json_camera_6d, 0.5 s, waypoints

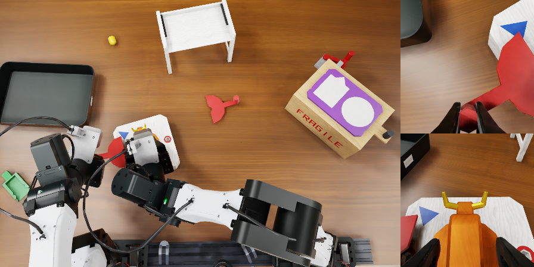R -140 27 854, -25 -65 72, 96 -28 9, 48. L -269 59 838, 1 -26 97, 97 24 5, 15. Camera 903, 0 -30 -95
{"right": {"position": [-0.140, 0.027, 0.854], "rotation": [-0.146, -0.710, -0.688, 0.956, -0.279, 0.085], "gripper": 0.048}, "left": {"position": [-0.269, 0.059, 0.838], "rotation": [0.250, -0.935, -0.250, 0.968, 0.245, 0.052], "gripper": 0.015}}

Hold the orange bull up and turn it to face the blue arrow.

{"right": {"position": [-0.142, 0.021, 0.837], "rotation": [-0.127, -0.707, -0.696, 0.952, -0.285, 0.116], "gripper": 0.012}, "left": {"position": [-0.269, 0.059, 0.838], "rotation": [0.252, -0.934, -0.254, 0.968, 0.248, 0.049], "gripper": 0.000}}
